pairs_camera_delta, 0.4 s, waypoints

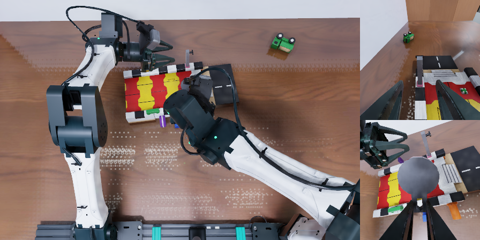R 17 -57 686, -15 -50 85, 96 12 24, 17. L -31 -203 774, 96 -3 26, 12 93 -35, 45. Camera 794, -2 -35 -93

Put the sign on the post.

R: position x=-32 y=-36 z=-20 rotation rx=+19.1 ry=+5.9 rz=-7.9 grip=-7 | L: rotation rx=+0.0 ry=+0.0 rz=+0.3 grip=+1
